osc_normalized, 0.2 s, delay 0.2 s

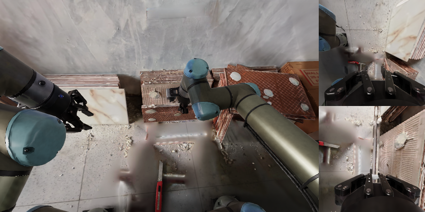R 488 -114 214, 10 0 -99, 99 2 10, 16. L 350 256 401, 0 -31 -95, 100 0 0, 46. Camera 128 49 869, 49 -7 -87, -8 -100 4

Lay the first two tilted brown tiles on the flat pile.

[-0.018, 0.007, 0.033, -0.003, 0.011, -0.009, 1.00, 0.000, 0.000, 0.000, 0.000, 0.000, 0.000, -0.05]
